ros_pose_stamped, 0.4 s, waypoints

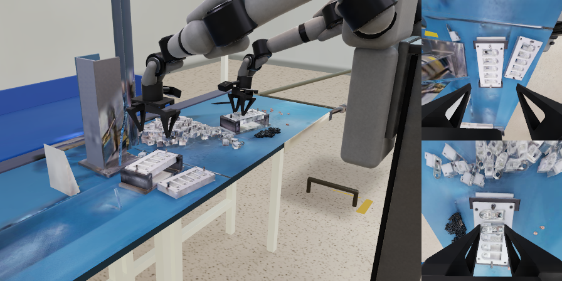R 533 -247 70, 1 21 -98, 97 -26 -5, 44. L 491 249 146, 0 0 -100, -99 -12 0, 89. Camera -277 1014 537, 56 -75 -36, -80 -60 1
right_pose: {position: {x: 0.5330, y: -0.2466, z: 0.0702}, orientation: {x: -0.789, y: -0.604, z: -0.069, w: 0.082}}
right_gripper: {position: 0.0436}
left_pose: {position: {x: 0.4908, y: 0.2493, z: 0.1459}, orientation: {x: -0.747, y: 0.665, z: 0.000, w: 0.000}}
left_gripper: {position: 0.0894}

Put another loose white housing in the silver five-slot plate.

right_pose: {position: {x: 0.5322, y: -0.2487, z: 0.0692}, orientation: {x: -0.792, y: -0.602, z: -0.078, w: 0.067}}
right_gripper: {position: 0.0586}
left_gripper: {position: 0.0893}
